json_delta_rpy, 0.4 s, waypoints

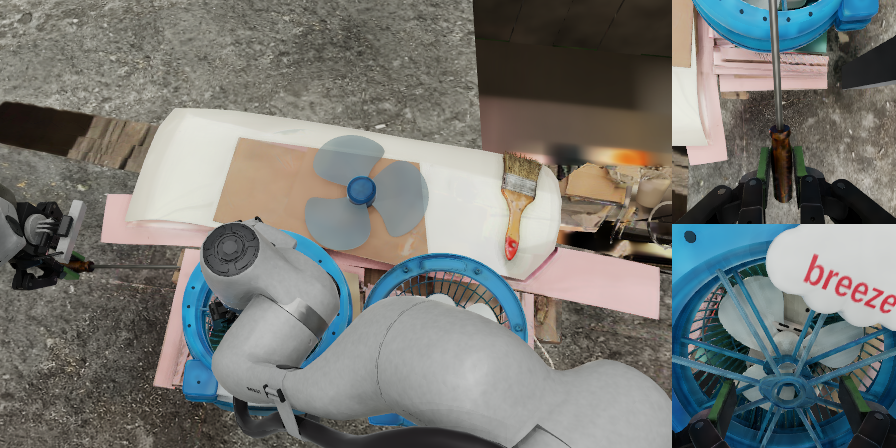R 377 148 170, 7 0 -100, 44 -90 3, 86. L 383 431 284, 0 -30 -95, -100 0 0, 19. Camera 78 -7 1261, 39 5 -92, 12 -99 0

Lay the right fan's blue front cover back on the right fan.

{"right": {"position": {"x": -0.7, "y": 0.0, "z": -1.4}, "rotation": {"roll": 0.2, "pitch": -0.1, "yaw": -0.1}, "grip": 0.95}, "left": {"position": {"x": 0.0, "y": 0.0, "z": -0.1}, "grip": 0.00}}
